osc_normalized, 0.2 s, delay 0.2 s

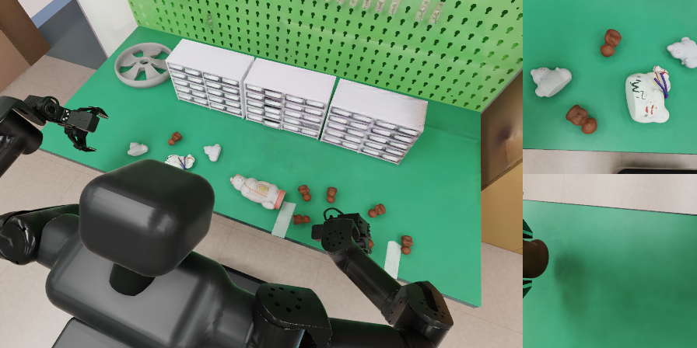R 396 -426 47, 18 -51 -84, 96 26 5, 35. L 349 514 229, 35 -20 -91, -94 -9 -34, 107. Camera -16 -218 1040, 46 20 -87, 39 -92 0

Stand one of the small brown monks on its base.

[0.000, 0.002, -0.032, 0.000, 0.000, 0.000, 1.00, 0.000, 0.000, 0.000, 0.000, 0.000, 0.000, -1.00]
